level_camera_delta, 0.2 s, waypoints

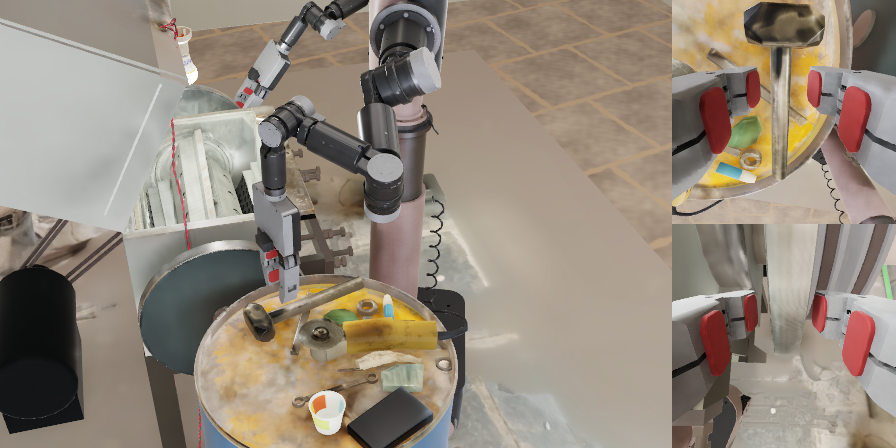R -323 1388 2381, -57 81 -14, -24 0 97, 62. L -126 1279 1415, 0 100 1, -48 0 88, 55. Base. Head 14 58. Camera 1378, 0 61 79, 100 0 0

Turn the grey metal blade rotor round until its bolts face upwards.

R503508501500500502499 L500500500500500500499 B500500500 E499501
